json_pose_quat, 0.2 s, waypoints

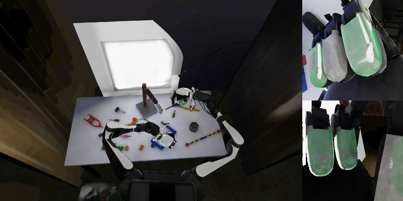R 478 -101 271, -49 80 -35, -85 -52 0, 18, tips 45 98 72, 49 54 77, 24 79 11, 36 79 -5, 51 78 -21. L 326 -81 32, 27 -22 -94, -63 -78 0, 31, tips 21 -104 68, 22 -45 71, 16 -78 7, 32 -76 -5, 50 -74 -17. Camera -192 45 1306, 56 2 -83, 3 -100 0
{"right": {"position": [0.478, -0.101, 0.271], "rotation": [0.279, -0.716, 0.402, 0.498], "gripper": 0.018, "thumb": [0.045, 0.098, 0.072], "index": [0.049, 0.054, 0.077], "middle": [0.024, 0.079, 0.011], "ring": [0.036, 0.079, -0.005], "little": [0.051, 0.078, -0.021]}, "left": {"position": [0.326, -0.081, 0.032], "rotation": [0.061, 0.928, -0.328, 0.167], "gripper": 0.031, "thumb": [0.021, -0.104, 0.068], "index": [0.022, -0.045, 0.071], "middle": [0.016, -0.078, 0.007], "ring": [0.032, -0.076, -0.005], "little": [0.050, -0.074, -0.017]}}

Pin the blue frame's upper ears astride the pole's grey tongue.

{"right": {"gripper": 0.000}, "left": {"position": [0.329, -0.084, 0.018], "rotation": [0.060, 0.929, -0.323, 0.170], "gripper": 0.036, "thumb": [0.021, -0.103, 0.068], "index": [0.022, -0.046, 0.071]}}
